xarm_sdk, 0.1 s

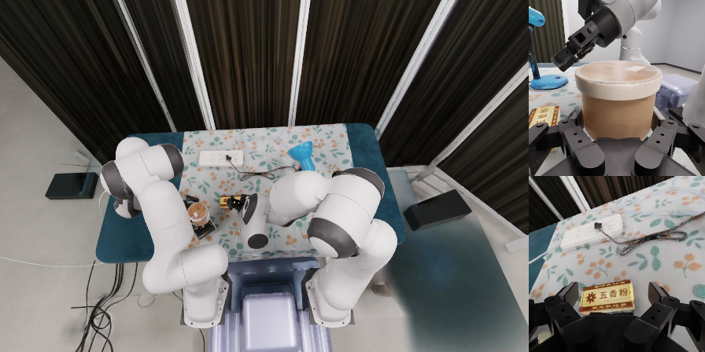R 336 103 124, 76 22 -61, 0 -94 -34, 85. L 264 285 100, -33 -93 -15, -94 33 4, 75. Camera -193 7 1229, 50 0 -86, 0 -100 0
right.set_servo_cartesian([336.0, 102.5, 124.2, -150.7, -46.0, -22.0])
right.set_gripper_position(846)
left.set_servo_cartesian([264.3, 285.0, 100.0, 164.4, -81.2, -93.7])
left.set_gripper_position(745)

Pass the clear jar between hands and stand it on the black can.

right.set_servo_cartesian([348.0, 101.3, 116.2, -152.6, -41.1, -26.6])
right.set_gripper_position(850)
left.set_servo_cartesian([250.5, 285.1, 89.5, 179.3, -79.9, -101.1])
left.set_gripper_position(546)
